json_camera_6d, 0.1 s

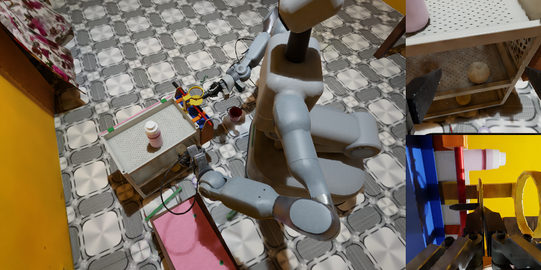R -16 -186 1162, -80 52 -30, 1 -49 -87, 3. L -73 71 1077, -37 -36 86, 89 -39 22, 87. Camera 1366, 0 -50 -87
{"right": {"position": [-0.016, -0.186, 1.162], "rotation": [0.604, 0.696, -0.388, 0.007, -0.492, -0.870], "gripper": 0.003}, "left": {"position": [-0.073, 0.071, 1.077], "rotation": [-0.250, -0.847, -0.468, 0.895, -0.387, 0.222], "gripper": 0.087}}

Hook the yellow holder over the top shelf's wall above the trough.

{"right": {"position": [-0.017, -0.184, 1.167], "rotation": [0.605, 0.694, -0.390, 0.004, -0.492, -0.870], "gripper": 0.000}, "left": {"position": [-0.073, 0.071, 1.076], "rotation": [-0.251, -0.847, -0.468, 0.895, -0.388, 0.222], "gripper": 0.088}}
